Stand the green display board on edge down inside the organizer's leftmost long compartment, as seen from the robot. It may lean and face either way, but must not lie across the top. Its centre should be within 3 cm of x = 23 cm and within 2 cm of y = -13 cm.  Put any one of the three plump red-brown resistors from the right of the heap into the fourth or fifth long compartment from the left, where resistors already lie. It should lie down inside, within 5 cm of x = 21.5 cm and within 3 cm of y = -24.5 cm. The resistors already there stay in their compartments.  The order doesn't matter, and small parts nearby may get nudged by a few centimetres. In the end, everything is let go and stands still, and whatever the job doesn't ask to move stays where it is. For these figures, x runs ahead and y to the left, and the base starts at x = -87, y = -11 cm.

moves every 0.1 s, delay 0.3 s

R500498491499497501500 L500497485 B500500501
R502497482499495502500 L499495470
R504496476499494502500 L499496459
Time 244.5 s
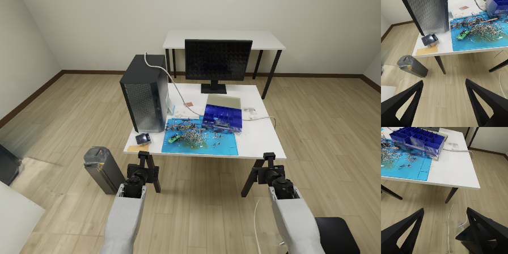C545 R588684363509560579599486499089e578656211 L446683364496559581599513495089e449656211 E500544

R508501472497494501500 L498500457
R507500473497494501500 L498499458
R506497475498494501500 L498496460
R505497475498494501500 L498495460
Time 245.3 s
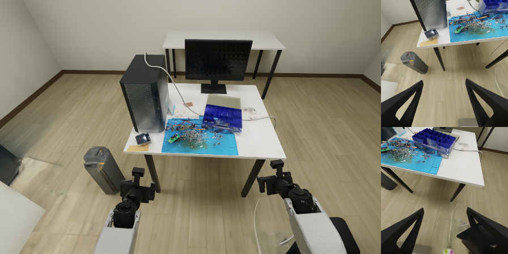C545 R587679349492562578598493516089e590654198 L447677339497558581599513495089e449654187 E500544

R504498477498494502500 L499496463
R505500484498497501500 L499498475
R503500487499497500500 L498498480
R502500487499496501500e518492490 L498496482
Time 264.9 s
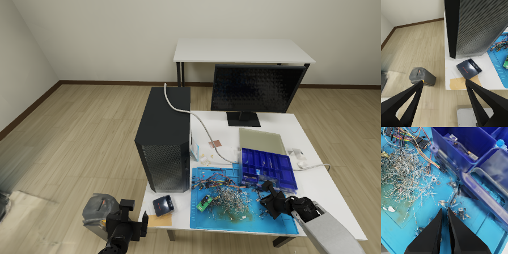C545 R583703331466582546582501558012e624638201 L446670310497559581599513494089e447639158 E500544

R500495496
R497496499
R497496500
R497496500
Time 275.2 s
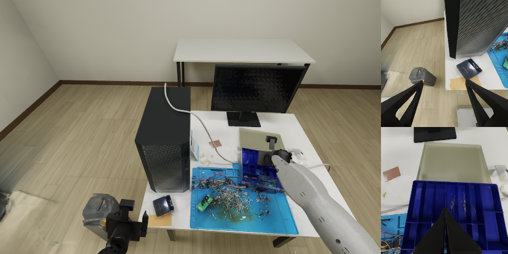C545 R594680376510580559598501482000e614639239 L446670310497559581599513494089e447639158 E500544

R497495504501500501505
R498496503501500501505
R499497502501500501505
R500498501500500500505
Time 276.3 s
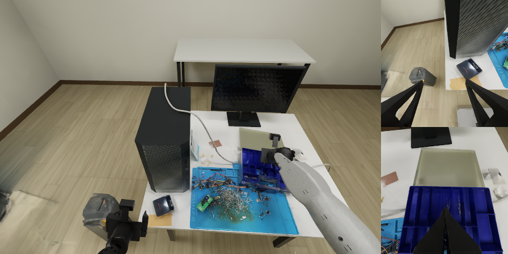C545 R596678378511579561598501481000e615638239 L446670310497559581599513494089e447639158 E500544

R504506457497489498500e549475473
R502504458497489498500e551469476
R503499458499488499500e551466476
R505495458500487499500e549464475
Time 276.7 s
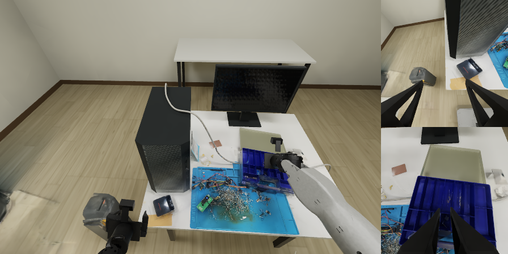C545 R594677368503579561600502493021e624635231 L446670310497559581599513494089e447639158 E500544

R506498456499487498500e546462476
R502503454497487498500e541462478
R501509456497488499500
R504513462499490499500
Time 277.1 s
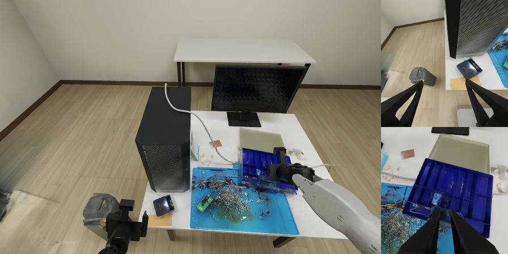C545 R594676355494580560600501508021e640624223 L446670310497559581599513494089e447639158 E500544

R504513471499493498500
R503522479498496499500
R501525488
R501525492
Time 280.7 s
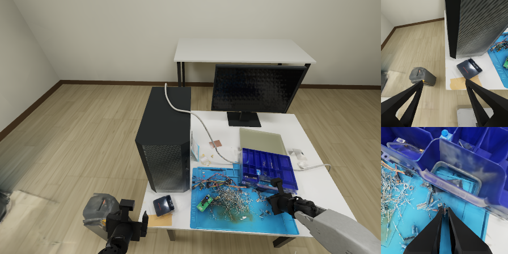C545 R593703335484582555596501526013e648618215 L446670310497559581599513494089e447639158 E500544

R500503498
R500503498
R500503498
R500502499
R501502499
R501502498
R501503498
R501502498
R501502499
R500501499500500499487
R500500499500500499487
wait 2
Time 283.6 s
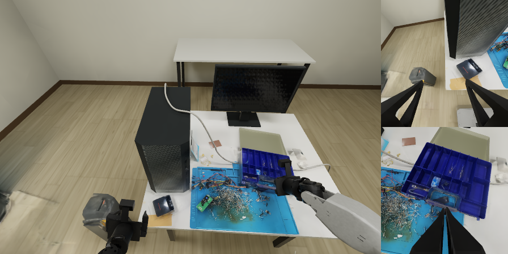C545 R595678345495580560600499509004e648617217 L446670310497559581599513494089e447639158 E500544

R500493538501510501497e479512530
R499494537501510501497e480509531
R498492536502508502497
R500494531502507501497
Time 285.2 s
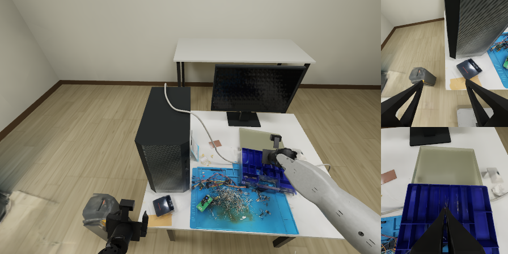C545 R597678376512579560598500481004e629629242 L446670310497559581599513494089e447639158 E500544

R499497503e503496503
R501496503
R504495503
R504495503
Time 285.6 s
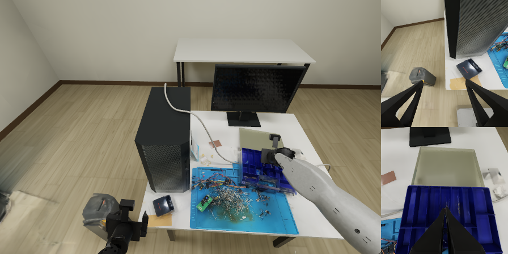C545 R596679378511579560598500481004e628629244 L446670310497559581599513494089e447639158 E500544

R503497502
R501498501
hold
hold
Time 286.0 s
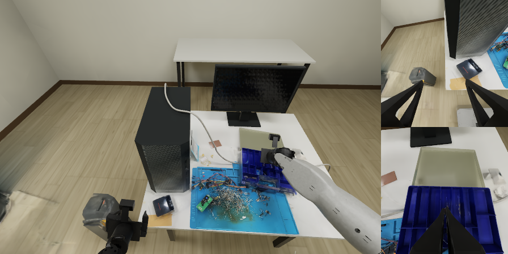C545 R596679378512579561598500481004e628628244 L446670310497559581599513494089e447639158 E500544

R501508504
R502516506
R502513505
R498513501
R495513501
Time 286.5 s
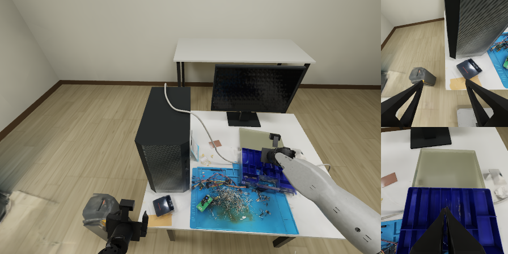C545 R598679380511578561598501480004e628628245 L446670310497559581599513494089e447639158 E500544

R495512501
R497509500
R497507500
R497507500
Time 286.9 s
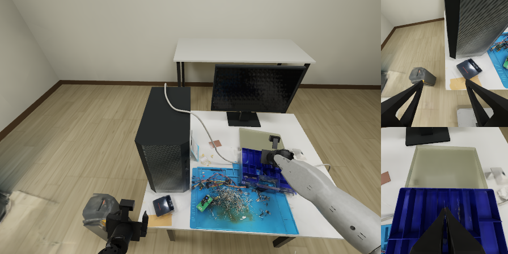C545 R599684381512579561598501480004e627628246 L446670310497559581599513494089e447639158 E500544

R496509500
R496510500
R496509500
R496505500
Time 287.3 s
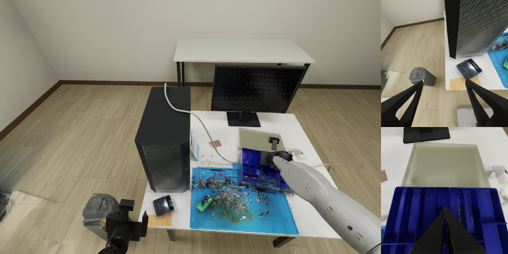C545 R599687381512579561598501480004e626629246 L446670310497559581599513494089e447639158 E500544

R496503500
R496501500
R496501500
R496501500
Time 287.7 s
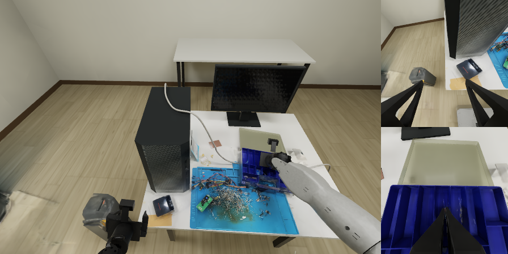C545 R599689381512579561598501480004e626629246 L446670310497559581599513494089e447639158 E500544

R496501500
R497501499
R498501499
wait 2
R500501500499501500514
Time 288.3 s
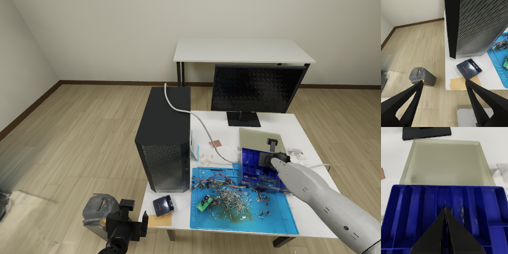C545 R598689381512579561598501480004e625629246 L446670310497559581599513494089e447639158 E500544

R500500500500501500505
hold
hold
hold
hold
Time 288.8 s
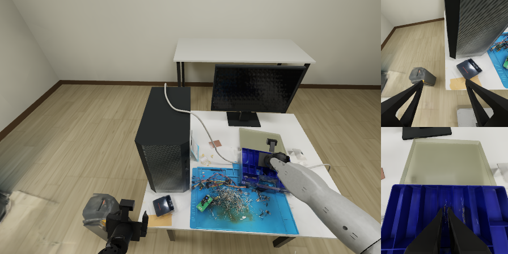C545 R598690381512579561598501480009e625630246 L446670310497559581599513494089e447639158 E500544

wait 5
R497485496500499500500
R494471492500497500500
R483472485502492501500
R480483480504490500500
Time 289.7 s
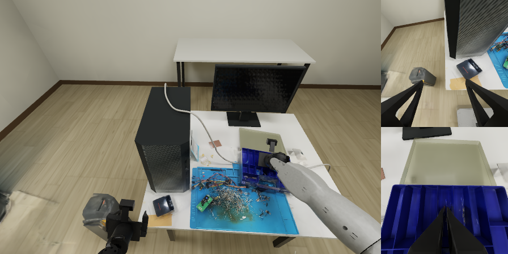C545 R597689381512579561598501480007e625629246 L446670310497559581599513494089e447639158 E500544

R483495480503491500500
R478501477502490500540
R474499478503488500540
R472496477504487500540
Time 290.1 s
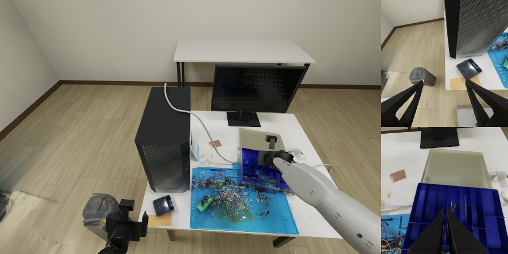C545 R590679376505576565599503489007e630627242 L446670310497559581599513494089e447639158 E500544

R475497477504488499540
R474497477504487500537
R473497477504487500520
R474497477504488500506
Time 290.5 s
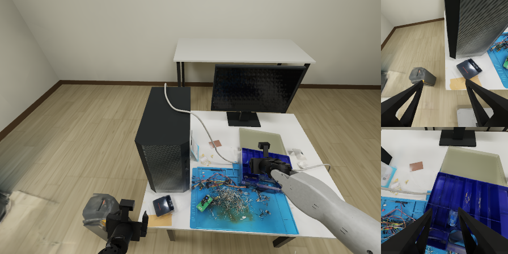C545 R579678368494573568600503506062e635626237 L446670310497559581599513494089e447639158 E500544

R473497477504487500500
R472498477504487500500
R473500477503488500500e503500490
R473501477503489500500e501502490
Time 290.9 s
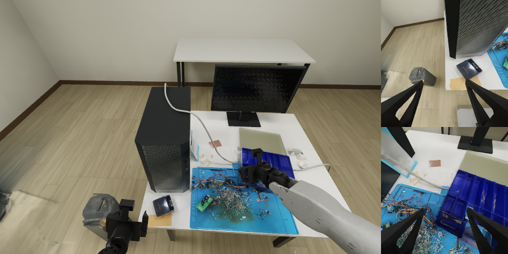C545 R567677359480568570597502525089e638624233 L446670310497559581599513494089e447639158 E500544

R470504475503488501500
R469506476503489502500
R472509477502490501500
R474511478502491501500
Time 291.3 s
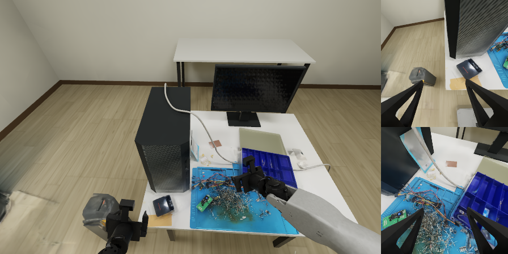C545 R555677351468564570591500541089e640623230 L446670310497559581599513494089e447639158 E500544

R480507484501494501500
R480507485501494501500
R474508482502491501500
R469510478501490502500
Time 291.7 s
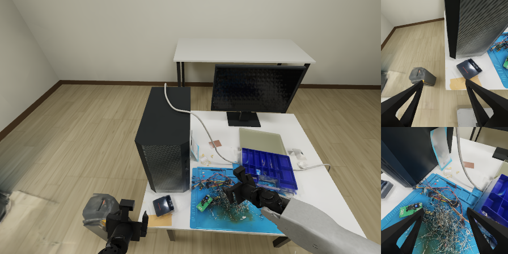C545 R544680342458562567585500553089e640624229 L446670310497559581599513494089e447639158 E500544

R477508485501494502500e492508496
R478507487502494502500e491509496
R475510484502492501500
R474513480500492501500
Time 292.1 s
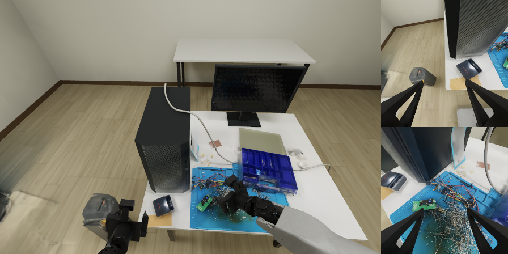C545 R534684335449560562578501563089e638625228 L446670310497559581599513494089e447639158 E500544

R479510485500494501500
R485510494501496501500
R490512499
R491512501501499500500
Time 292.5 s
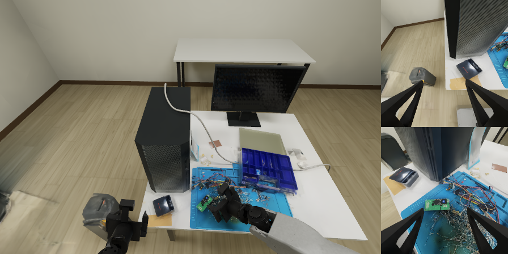C545 R525688328443558558571500570089e635628227 L446670310497559581599513494089e447639158 E500544

R490509499
R491508499500498501500
R494506501
R495506501
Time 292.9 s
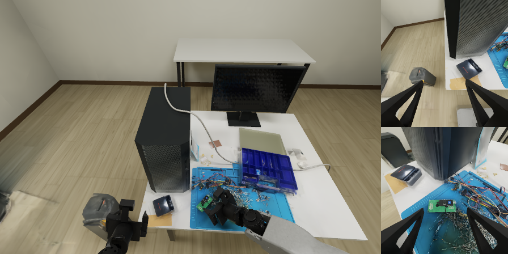C545 R521692328441556558570500572089e633630228 L446670310497559581599513494089e447639158 E500544

R495506500
R493506499500498500500
R495505499
R497501501
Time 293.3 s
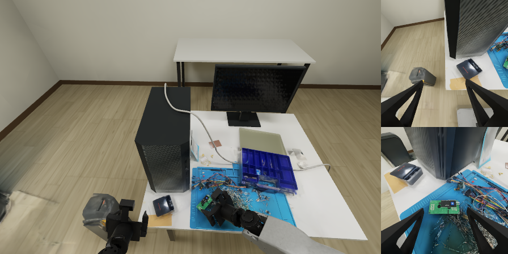C545 R519695328440556557569500573089e631631228 L446670310497559581599513494089e447639158 E500544

R499499502
hold
Re497503497
Re497503497
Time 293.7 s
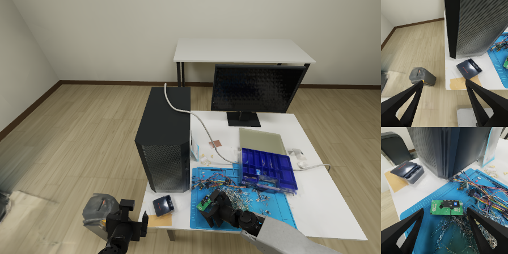C545 R518696327439556556568500574089e630632229 L446670310497559581599513494089e447639158 E500544

hold
R500502498
R500502498
hold
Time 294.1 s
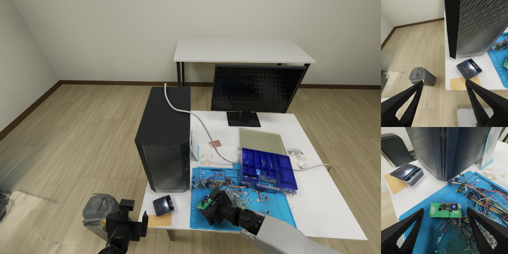C545 R518695328439555556567500574089e629633229 L446670310497559581599513494089e447639158 E500544

hold
hold
hold
hold
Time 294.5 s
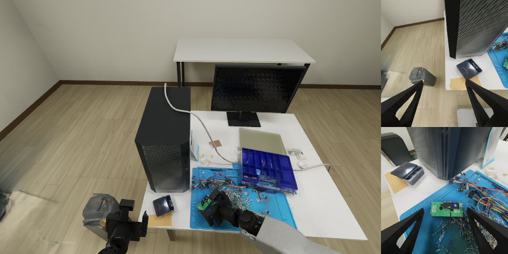C545 R518696328439556556567500574089e629633229 L446670310497559581599513494089e447639158 E500544

R501505501
R502509502500501500500
R502510502
R500506501
R499505501
R499505502
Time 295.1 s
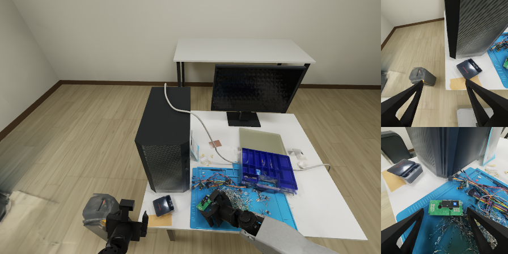C545 R518698328439556556568500574089e628633228 L446670310497559581599513494089e447639158 E500544

R498506502
R497506501
R497504501
R498501501
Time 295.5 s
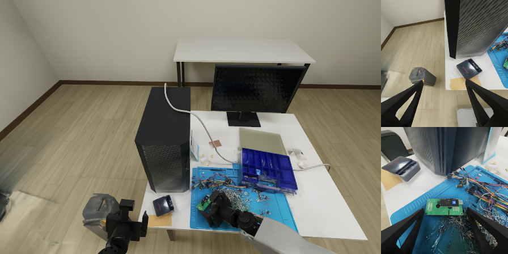C545 R519701329440556556568500573089e627634228 L446670310497559581599513494089e447639158 E500544

R499499501
hold
hold
hold
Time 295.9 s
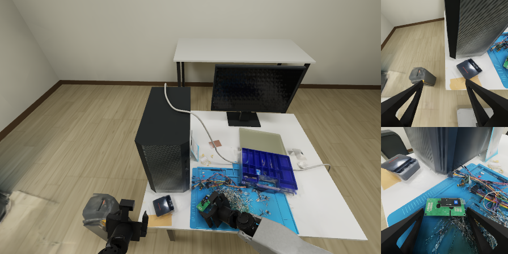C545 R518703329439556556568500573089e626635229 L446670310497559581599513494089e447639158 E500544

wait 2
R500500500501500500478
R500499501501500500478
R501500501500501500489
R500500501500501500489
R500500500500500500489
hold
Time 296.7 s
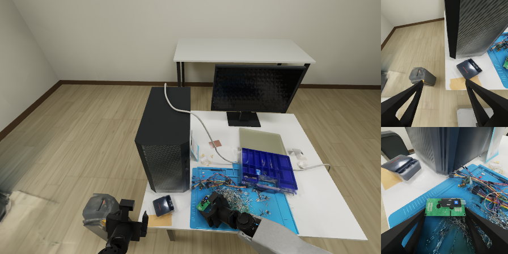C545 R517703328439556556568500573079e626635228 L446670310497559581599513494089e447639158 E500544

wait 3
R504485500
R509471501499499499490
R516466508498495495490
R527472518497492491490
R531475526497491489490
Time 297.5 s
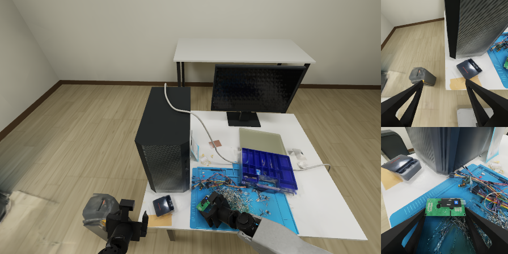C545 R517702328439556556568500573079e626635228 L446670310497559581599513494089e447639158 E500544

R532477528497490488490
R521482520498493492490
R520483520498494491490
R523486518495491489490
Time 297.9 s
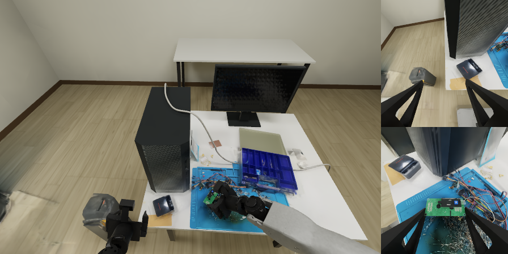C545 R526691333440567544558499581079e634626236 L446670310497559581599513494089e447639158 E500544

R518488515497493492490
R525481527500494491490
R529483524496491489490
R523487518496493491490
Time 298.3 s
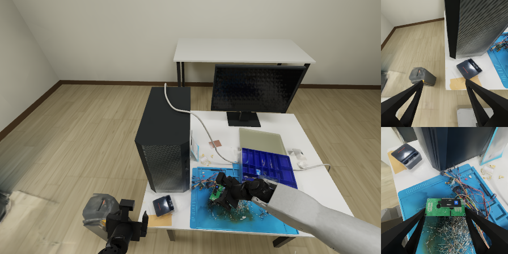C545 R532686336444577531547498588079e638619245 L446670310497559581599513494089e447639158 E500544

R524481526498493491490
R527481524497491489490
R522485520498493491490
R524481525498494490490
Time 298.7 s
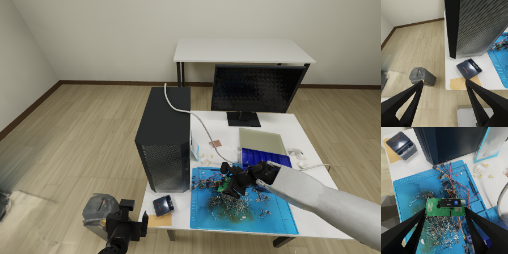C545 R540682343450584522537498593079e640612254 L446670310497559581599513494089e447639158 E500544

R527481525496492488490
R520485521497494491490
R520484528499497489490
R520488530497497485490
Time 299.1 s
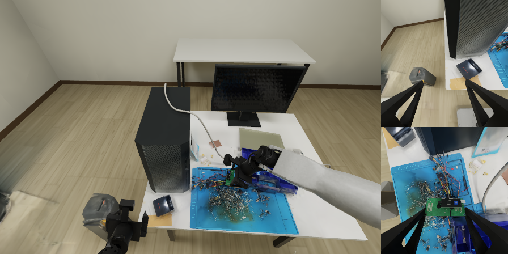C545 R549677349460591511526500597079e640604263 L446670310497559581599513494089e447639158 E500544

R518490534497498483490
R516487539498499483490
R507488528500500490490
R507489527500500490490
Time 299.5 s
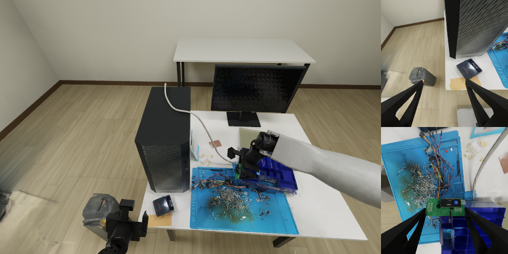C545 R559675357478598503521502598079e638596273 L446670310497559581599513494089e447639158 E500544

R514495526498500485490
R514497521499501488490
R505489525500500490490
R509490525498499488490
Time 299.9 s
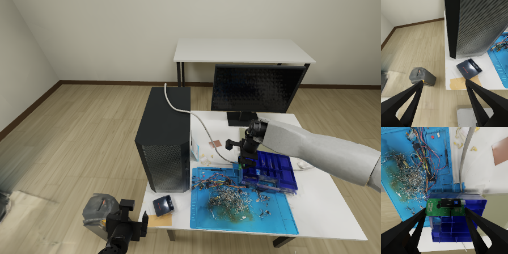C545 R565673367497600499520501598079e631589284 L446670310497559581599513494089e447639158 E500544

R510494525499500489490
R504494520499500491490e477501513
R506497516499500490490e478506510
R506502514499500491490
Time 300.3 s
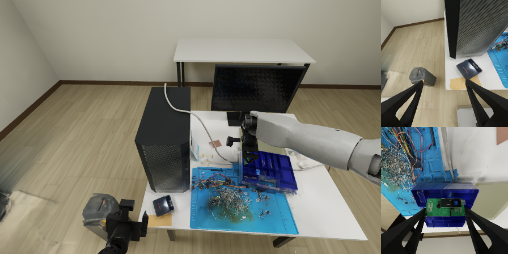C545 R572672376515599496521501598079e622585293 L446670310497559581599513494089e447639158 E500544

R504505508498500493490
R501504506498499494490
R500502506499499494490e485509503
R499502507500500494490e485512501
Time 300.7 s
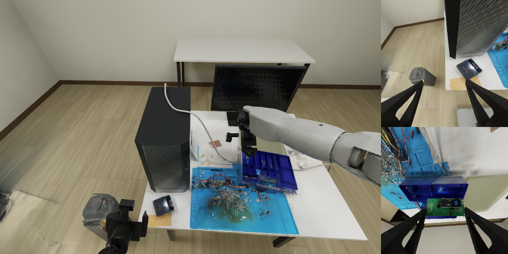C545 R575672382527596494521500598079e614585297 L446670310497559581599513494089e447639158 E500544

R498507503499500496490
R500513497497500495490
R501509499498500495490
R499503501
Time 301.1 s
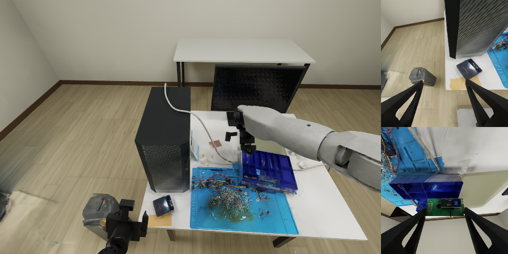C545 R576671385535593494521498598079e608587299 L446670310497559581599513494089e447639158 E500544

Re498505498
Re501505497
hold
R502503497
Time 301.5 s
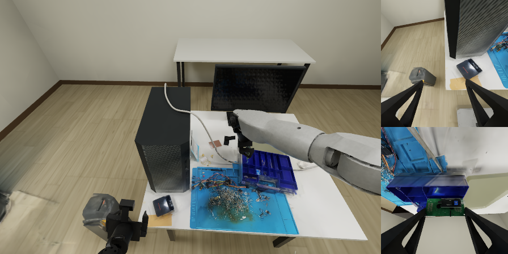C545 R575675384540591492521500598079e604589300 L446670310497559581599513494089e447639158 E500544

hold
hold
hold
hold
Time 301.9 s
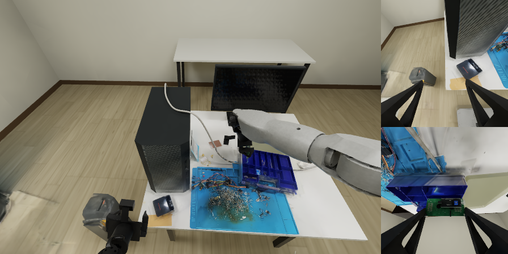C545 R575675385540591492521499598079e604590300 L446670310497559581599513494089e447639158 E500544

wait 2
R499507499500499500490
R499514497500498500490
R499519497
R498519497
